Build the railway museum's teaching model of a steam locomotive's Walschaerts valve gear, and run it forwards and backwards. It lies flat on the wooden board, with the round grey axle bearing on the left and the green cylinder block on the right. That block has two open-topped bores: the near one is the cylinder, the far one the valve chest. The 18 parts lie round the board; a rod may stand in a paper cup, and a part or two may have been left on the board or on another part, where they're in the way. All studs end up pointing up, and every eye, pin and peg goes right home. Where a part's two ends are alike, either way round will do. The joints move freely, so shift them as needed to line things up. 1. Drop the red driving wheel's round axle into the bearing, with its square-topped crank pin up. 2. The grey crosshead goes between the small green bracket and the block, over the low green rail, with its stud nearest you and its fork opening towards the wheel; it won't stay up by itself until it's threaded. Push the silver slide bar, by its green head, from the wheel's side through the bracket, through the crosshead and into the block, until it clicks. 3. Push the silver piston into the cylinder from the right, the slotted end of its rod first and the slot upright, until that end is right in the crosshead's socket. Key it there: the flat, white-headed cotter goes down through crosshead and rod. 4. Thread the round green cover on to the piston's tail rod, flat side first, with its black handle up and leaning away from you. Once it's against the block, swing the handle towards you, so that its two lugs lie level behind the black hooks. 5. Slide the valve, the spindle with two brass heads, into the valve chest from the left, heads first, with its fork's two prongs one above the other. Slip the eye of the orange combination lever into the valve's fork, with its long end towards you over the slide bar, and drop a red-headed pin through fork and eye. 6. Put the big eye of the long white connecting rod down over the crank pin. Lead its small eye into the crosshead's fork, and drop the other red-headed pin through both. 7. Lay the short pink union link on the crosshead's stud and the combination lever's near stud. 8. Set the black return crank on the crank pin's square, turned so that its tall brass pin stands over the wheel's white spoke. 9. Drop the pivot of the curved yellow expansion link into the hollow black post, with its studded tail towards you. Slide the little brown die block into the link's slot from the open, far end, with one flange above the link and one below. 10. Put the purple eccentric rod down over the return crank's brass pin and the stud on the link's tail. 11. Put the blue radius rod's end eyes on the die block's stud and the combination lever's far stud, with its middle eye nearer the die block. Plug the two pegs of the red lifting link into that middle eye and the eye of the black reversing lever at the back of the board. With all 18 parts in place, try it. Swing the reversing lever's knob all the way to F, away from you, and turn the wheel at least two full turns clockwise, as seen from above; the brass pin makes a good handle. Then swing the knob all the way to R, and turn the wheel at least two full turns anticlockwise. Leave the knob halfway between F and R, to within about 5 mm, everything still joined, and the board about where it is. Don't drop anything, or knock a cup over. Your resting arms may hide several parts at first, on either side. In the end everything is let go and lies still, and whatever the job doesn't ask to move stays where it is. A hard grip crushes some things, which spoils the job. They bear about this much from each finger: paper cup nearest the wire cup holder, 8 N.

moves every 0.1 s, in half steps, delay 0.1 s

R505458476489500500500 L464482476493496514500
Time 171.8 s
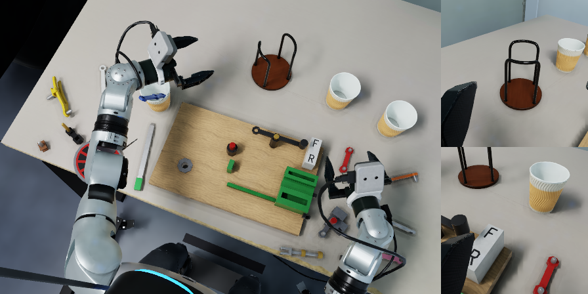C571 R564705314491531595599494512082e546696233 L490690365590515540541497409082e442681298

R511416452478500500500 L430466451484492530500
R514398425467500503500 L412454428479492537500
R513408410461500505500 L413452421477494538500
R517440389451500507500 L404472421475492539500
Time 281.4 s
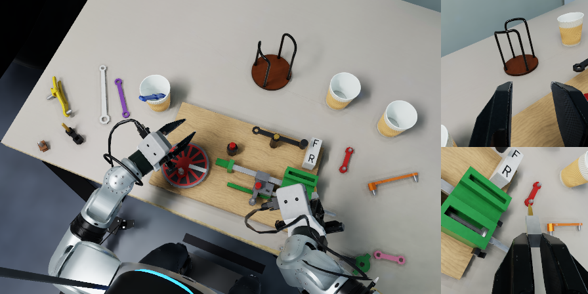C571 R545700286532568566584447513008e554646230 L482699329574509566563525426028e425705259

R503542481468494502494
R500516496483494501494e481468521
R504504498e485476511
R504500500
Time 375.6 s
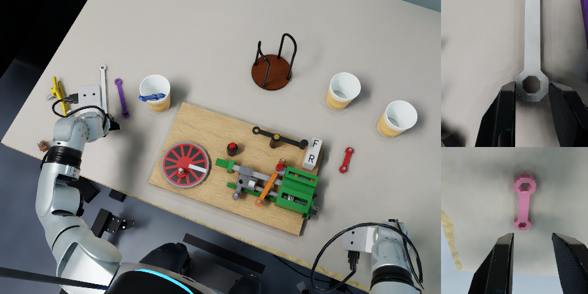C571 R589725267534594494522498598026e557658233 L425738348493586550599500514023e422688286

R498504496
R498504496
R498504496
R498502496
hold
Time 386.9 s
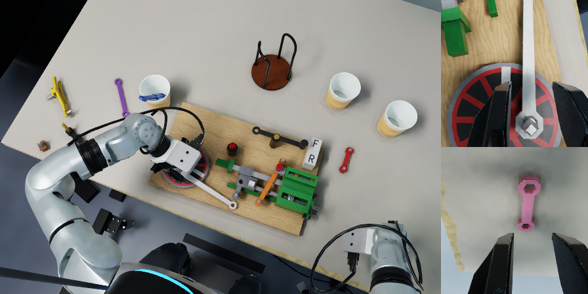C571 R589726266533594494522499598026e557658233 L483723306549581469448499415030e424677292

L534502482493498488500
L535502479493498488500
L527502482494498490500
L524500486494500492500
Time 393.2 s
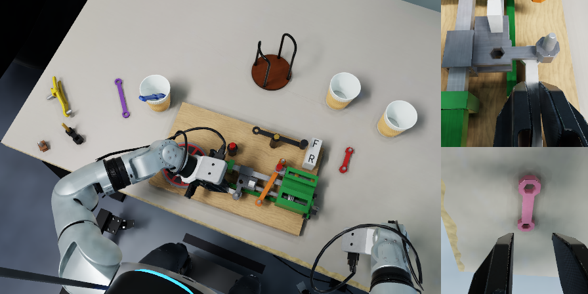C571 R589726266533594494522499598026e557658233 L502729301571565473465500406009e430689290

hold
hold
hold
L502500504502496499491
L504500509506490498491
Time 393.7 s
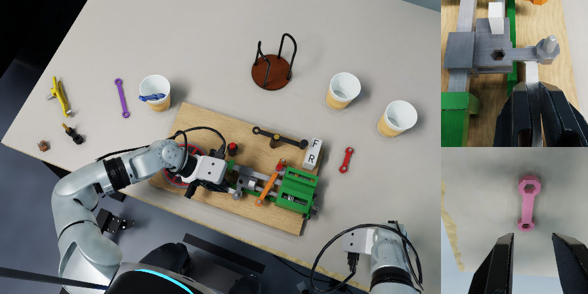C571 R589726266533594494522499598026e557658233 L503729301572564474466500406009e430689290

L504500509504490498491
L503500507502492499491
L502500510500492500491
L502500510500490500491
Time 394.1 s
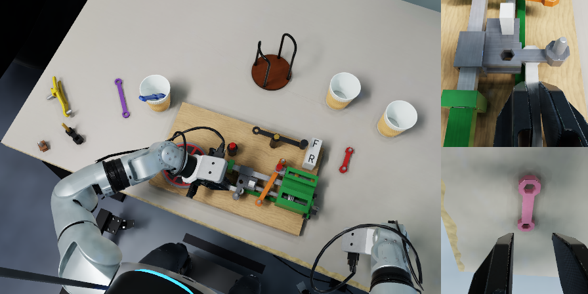C571 R589726266533594494522499598026e557658233 L503729303574564478470502404009e430689290

L503502512501486502491
L502502516501484502491
L502500516503484501491
L504500520502484499491
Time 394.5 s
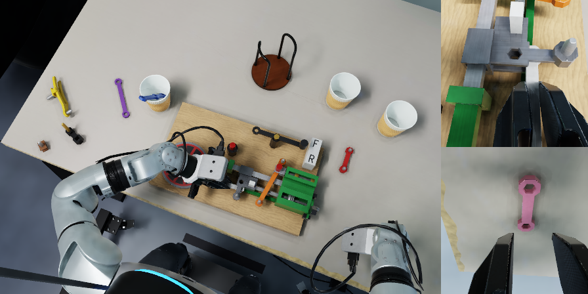C571 R589726266533594494522499598026e557658233 L503729303575564482477500403009e430690289

L500500500500500500491
L500500500500500500491
hold
hold
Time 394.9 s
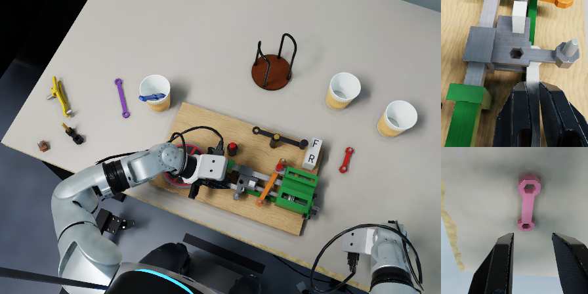C571 R589726266533594494522499598026e557658233 L503729303575564482477500403009e430690289

hold
L502498504
L502496506
L502500506
L502502506
L502504506
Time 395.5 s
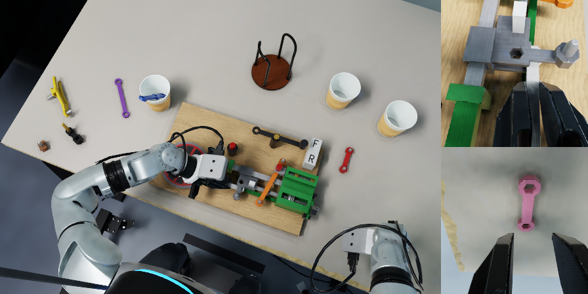C571 R589726266533594494522499598026e557658233 L504729303575564482477499403009e430690289

L502506506
L502504506
L500500500500500500491
hold
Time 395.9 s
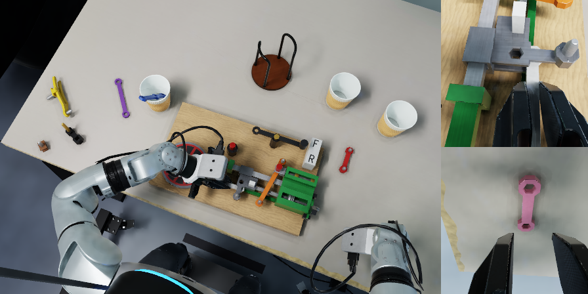C571 R589726266533594494522499598026e557658233 L504729303575563481477499403009e430690289

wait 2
L498502494504510500491
L495502489507518501491
L495502487509522501491
L494504490505516502491
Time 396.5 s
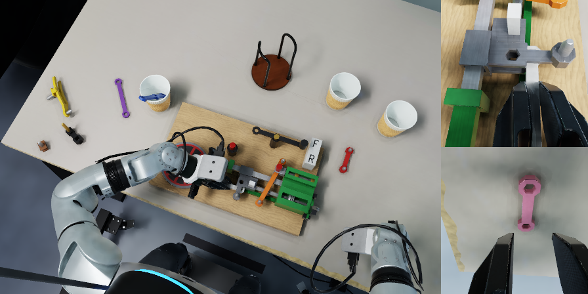C571 R589726266533594494522499598026e557658233 L503729302574563478469502405009e430690290

L494504496503508501491
L496502500
L496502502
L496502502
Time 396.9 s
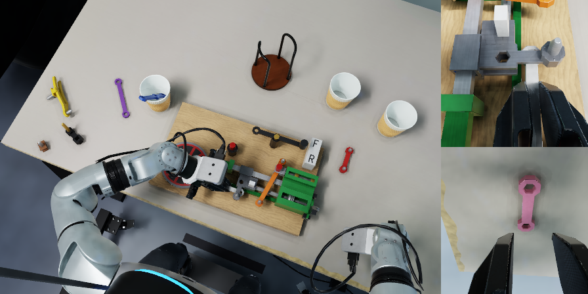C571 R589726266533594494522499598026e557658233 L503729302574563476468502405009e430689290

L496502502
L496502502
hold
hold
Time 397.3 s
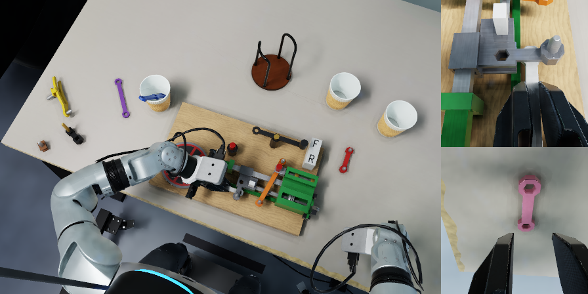C571 R589726266533594494522499598026e557658233 L503729302573564476467502406009e430689290

hold
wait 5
L503498501
L506494504502496499491
L505496507502494499491
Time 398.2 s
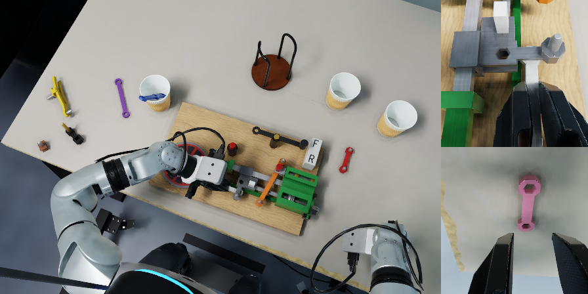C571 R589726266533594494522499598026e557658233 L503729302573565477468503405009e430689290

L507494506501492497491
L506494508499492498491
L506496510499488498491
L506498515499486498491
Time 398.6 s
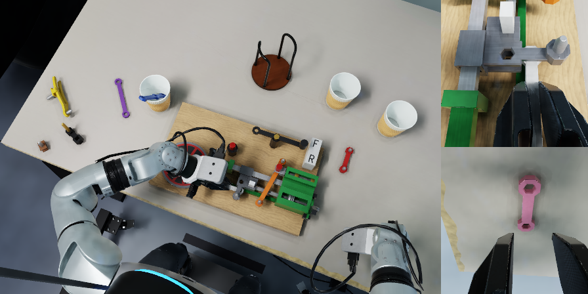C571 R589726266533594494522499598026e557658233 L503729303574565480471503404009e430689290

L507498521501482497491
L505498517499484498491
L505498522501482497491
L500500500500500500491
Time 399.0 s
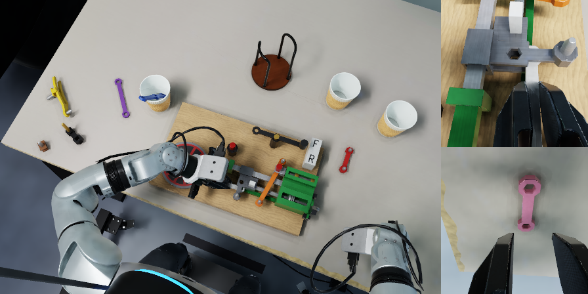C571 R589726266533594494522499598026e557658233 L504729303574564482475501403009e430690290

L500500500500500500491
hold
hold
hold
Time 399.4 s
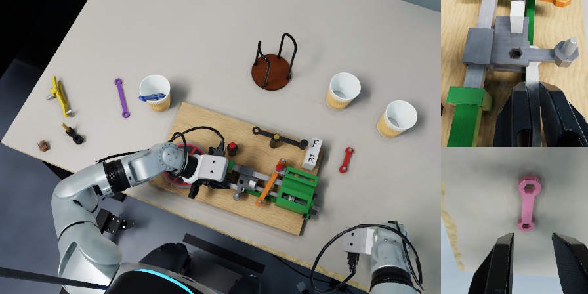C571 R589726266533594494522499598026e557658233 L504729303574564482475501403009e430690290

L501498502
L502496504
L502496504
L502494504
L502496504
L502500499
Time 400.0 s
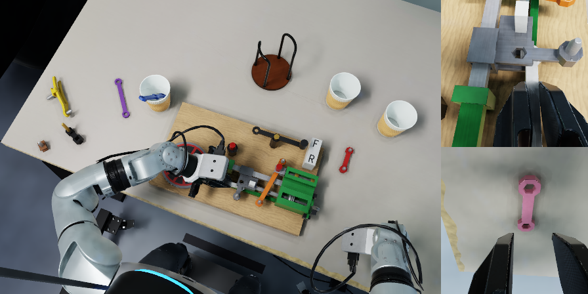C571 R589726266533594494522499598026e557658233 L504729304574565483476502403009e430690290

L502502499
L502504499
L502500499
L502498499
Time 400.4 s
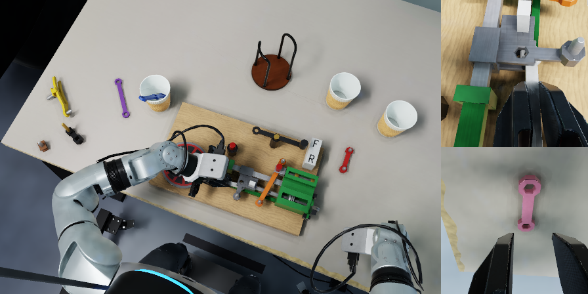C571 R589726266533594494522499598026e557658233 L504729305574564483476502403009e430690290

L503498501499496498491
L504496505501492497491
L504496509501490497491
L504498509501490497491
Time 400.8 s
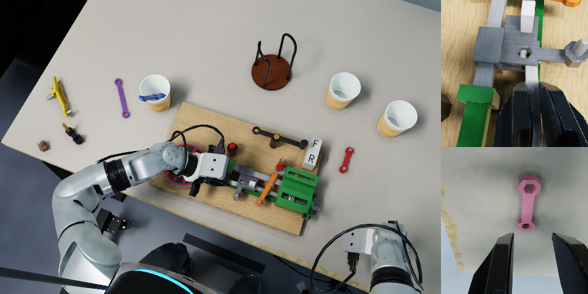C571 R589726266533594494522499598026e557658233 L504729306575565486480503402009e430690290

L502498506499494498491
L503498501
hold
hold
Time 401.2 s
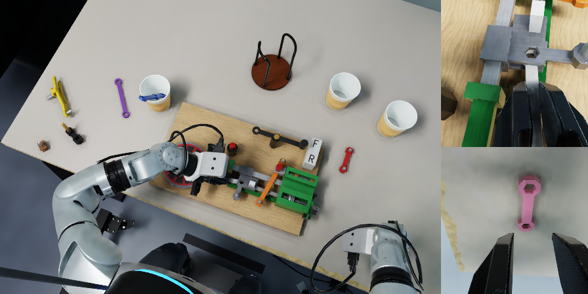C571 R589726266533594494522499598026e557658233 L504729306575564488481503402009e430690289

hold
L502498499499500498514
L502498499499500498513
L501498497499500498510
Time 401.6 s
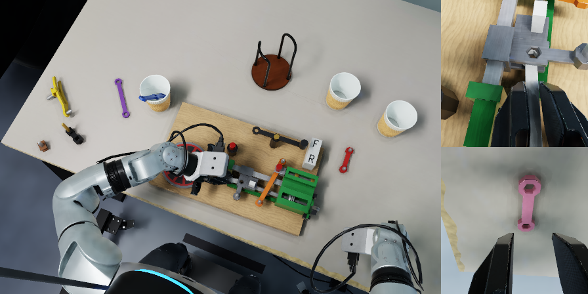C571 R589726266533594494522499598026e557658233 L504728307576564488482503402020e430690289

hold
hold
hold
hold
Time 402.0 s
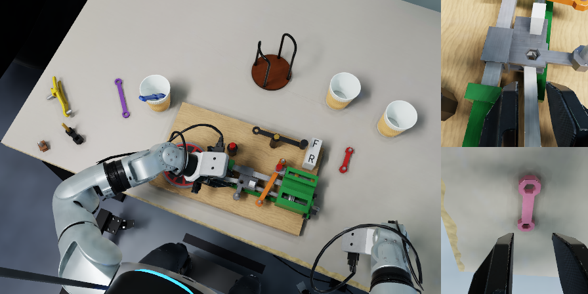C571 R589726266533594494522499598026e557658233 L504728307576564488482503402021e429689289

L486490504
L473482507502500504500
L464472508508508503512
L464466508514516503512
L480474508526530504506
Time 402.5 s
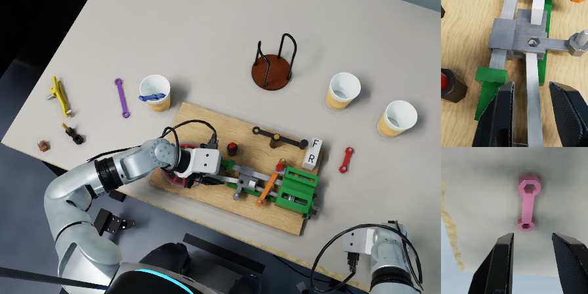C571 R589726266533594494522499598026e557658233 L499724308575566488479506402031e427687290

L493482509535540505500
L501492513544550508500
L495500515548552511500
L496500517550554512500
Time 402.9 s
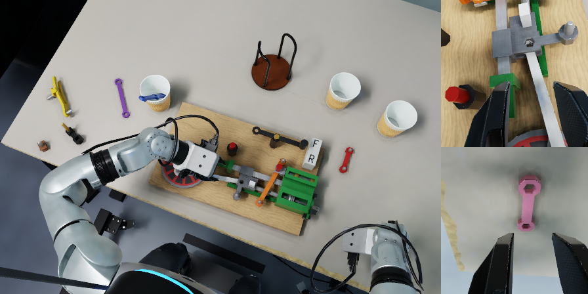C571 R589726266533594494522499598026e557658233 L499721310570570484453528416032e427683292

L495502515551556513500
L496500517551556513500
L496500517550556512500
L496500517550556512500
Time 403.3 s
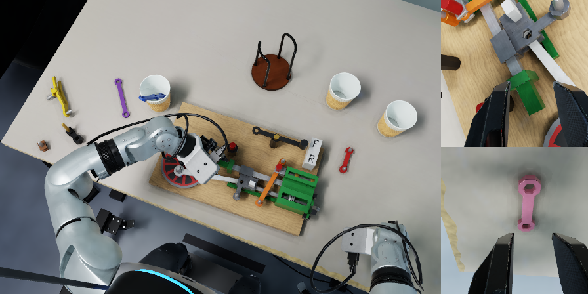C571 R589726266533594494522499598026e557658233 L499719313559579486425547454032e431679296

L496500517550556512500
L496500517551556513500
L495500519551556513500
L495498519550556512500
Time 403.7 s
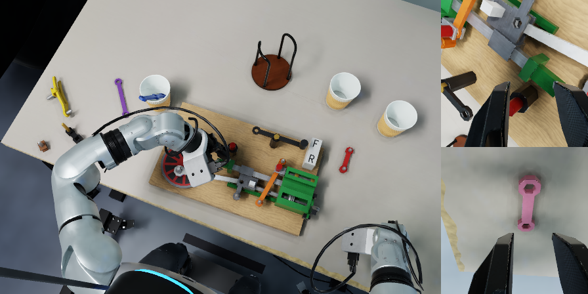C571 R589726266533594494522499598026e557658233 L499718316550586492414550498032e435676298

L497498519550556512500
L497498519550554512500
L498498520552554511500
L496496521552554511500
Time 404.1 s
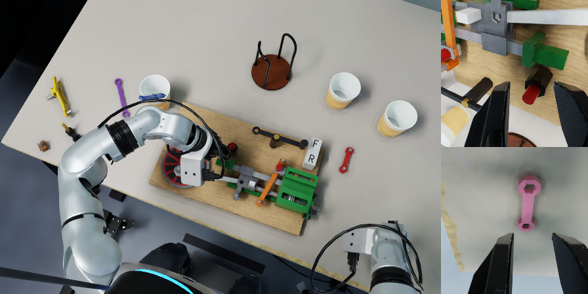C571 R589726266533594494522499598026e557658233 L500717318546589501417542537032e438674300

L497496523552556511500
L498494522552556511500
L499490524552556511500
L500488526554554510500
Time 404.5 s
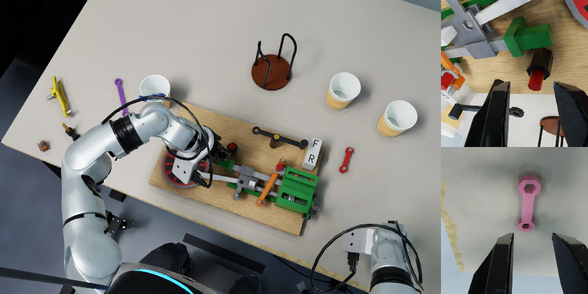C571 R589726266533594494522499598026e557658233 L500716320544589512435522573032e440672301

L503488527554554510500
L500490522537534506500
L499492518521514504500
L498498510507502501500
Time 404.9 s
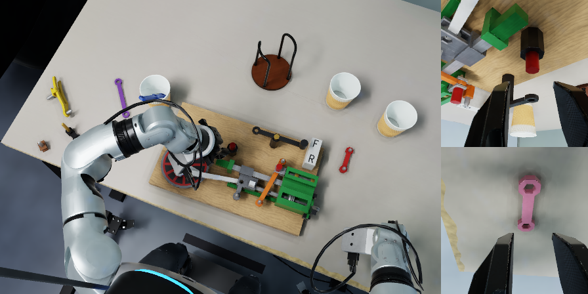C571 R589726266533594494522499598026e557658233 L500715322545587521455502589032e440670301

L498498510
L499498509
L499498509
L499498507
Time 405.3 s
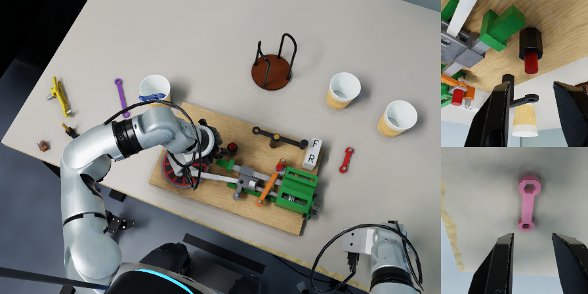C571 R589726266533594494522499598026e557658233 L500715323544587521455501589032e440670301

L500496504
L500498504
hold
hold
